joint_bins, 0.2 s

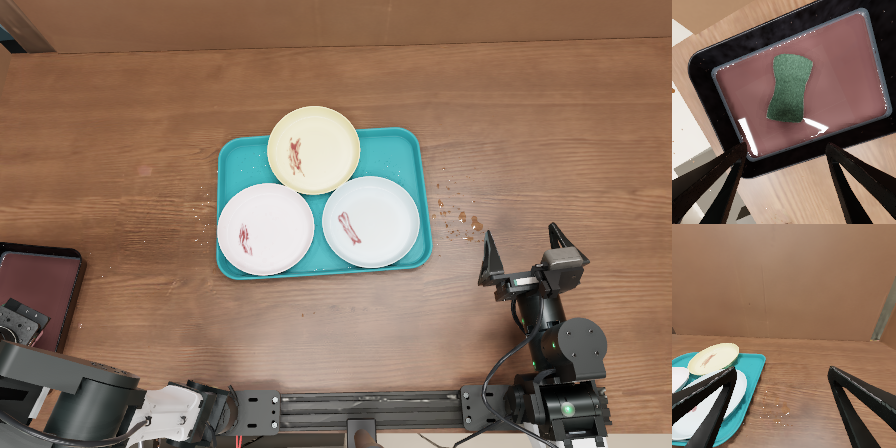R joints 5 1 1 -1 -2 1, 244 -227 202, 99 10 -2, 10 -100 0, 94. L joints 72 93 59 -38 2 9, 115 577 85, 13 28 -95, 89 -46 -1, 81. Camera 24 35 898, 33 2 -94, -2 -100 -2

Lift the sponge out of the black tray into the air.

128 128 128 128 128 128 255 131 145 130 141 132 142 216
